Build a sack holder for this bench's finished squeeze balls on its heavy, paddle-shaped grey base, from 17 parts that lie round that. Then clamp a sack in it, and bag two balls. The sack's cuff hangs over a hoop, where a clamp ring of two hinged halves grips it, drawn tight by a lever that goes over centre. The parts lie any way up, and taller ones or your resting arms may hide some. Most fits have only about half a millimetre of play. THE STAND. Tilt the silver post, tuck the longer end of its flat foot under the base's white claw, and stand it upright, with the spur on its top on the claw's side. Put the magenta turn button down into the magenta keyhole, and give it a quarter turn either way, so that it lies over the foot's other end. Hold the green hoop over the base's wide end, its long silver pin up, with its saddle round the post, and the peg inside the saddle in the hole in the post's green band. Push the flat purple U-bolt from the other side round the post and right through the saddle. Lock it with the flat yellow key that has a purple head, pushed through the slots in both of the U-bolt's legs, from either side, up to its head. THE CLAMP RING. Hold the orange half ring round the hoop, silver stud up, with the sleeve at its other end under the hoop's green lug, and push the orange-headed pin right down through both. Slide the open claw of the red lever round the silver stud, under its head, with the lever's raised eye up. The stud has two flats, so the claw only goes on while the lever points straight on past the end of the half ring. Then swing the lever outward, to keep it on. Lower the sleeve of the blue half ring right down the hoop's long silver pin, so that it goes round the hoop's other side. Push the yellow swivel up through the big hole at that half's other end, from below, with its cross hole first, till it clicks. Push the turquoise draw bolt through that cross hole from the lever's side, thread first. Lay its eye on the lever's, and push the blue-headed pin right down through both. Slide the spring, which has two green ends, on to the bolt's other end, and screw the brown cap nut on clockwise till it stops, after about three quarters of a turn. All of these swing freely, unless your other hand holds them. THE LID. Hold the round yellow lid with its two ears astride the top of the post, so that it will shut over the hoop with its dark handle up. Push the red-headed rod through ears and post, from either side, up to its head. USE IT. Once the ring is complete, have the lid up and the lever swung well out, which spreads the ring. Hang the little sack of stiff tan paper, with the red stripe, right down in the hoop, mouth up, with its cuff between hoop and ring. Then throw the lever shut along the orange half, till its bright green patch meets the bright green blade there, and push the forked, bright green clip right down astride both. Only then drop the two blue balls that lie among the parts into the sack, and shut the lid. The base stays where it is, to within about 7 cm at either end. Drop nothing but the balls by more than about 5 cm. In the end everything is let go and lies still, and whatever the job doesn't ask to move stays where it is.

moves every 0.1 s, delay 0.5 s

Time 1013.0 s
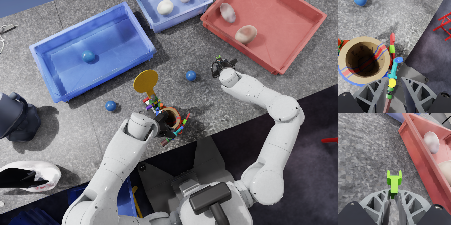C576 R572794397499565576575451543010e609703297 L500749291545587517579470447017e448655213

R494481494498485488492
R494481494497485489492
R495481494497486489492
R494480495498485489492
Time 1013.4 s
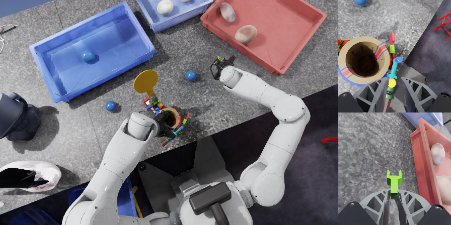C576 R571788394497571571555442560010e610696296 L500749291545587517579470447017e448655213

R494481494498484490492e500484494
R494481494498484490492e499484494
R494482493497485490492
R493481494498484490492
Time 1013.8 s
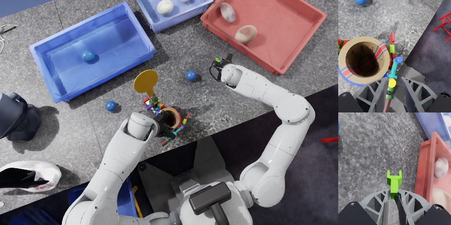C576 R569783391495575566533439572010e609690295 L500749291545587517579470447017e448655213

R493481495498484491492
R494483493498484491492
R495483494498483490492
R494483493498483491492
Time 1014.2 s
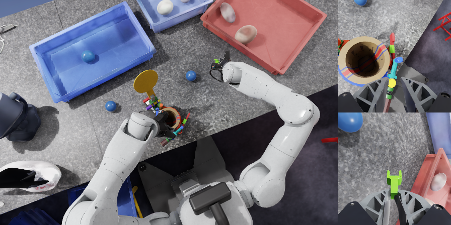C576 R567777387492580560502440580010e608683292 L500749291545587517579470447017e448655213

R494483493498484491492
R494485493498484491492
R493486493499483492492e499491495
R494487492499483492492e500492495
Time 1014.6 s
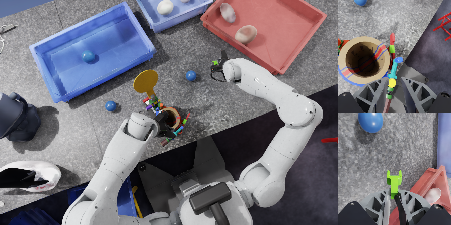C576 R564772383489584554474446580010e605676290 L500749291545587517579470447017e448655213

R492488490498483493492
R491489490498482493492
R492490490498482493492
R492492490499483493492
